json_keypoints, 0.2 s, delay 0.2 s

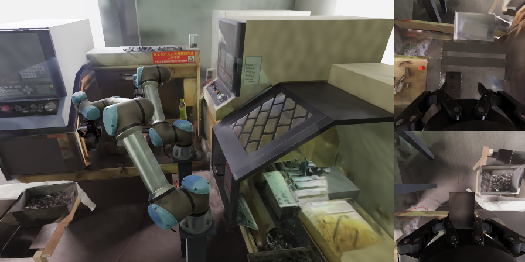R -560 319 468, 0 17 -99, -100 0 0, 52. L -324 962 371, -3 -9 -100, -100 -4 4, 83. Camera -108 -1063 1223, 13 88 -47, 99 -14 0
{"right": {"points": [-561.0, 299.2, 586.4, -524.3, 319.0, 468.2, -596.6, 319.2, 467.9]}, "left": {"points": [-320.2, 973.0, 490.7, -375.7, 960.3, 373.1, -272.7, 964.0, 369.3]}}

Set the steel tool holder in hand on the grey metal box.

{"right": {"points": [-562.8, 298.8, 592.2, -547.1, 320.1, 474.1, -579.2, 320.2, 474.2]}, "left": {"points": [-413.5, 864.7, 468.2, -472.6, 803.6, 368.9, -370.5, 814.7, 355.4]}}
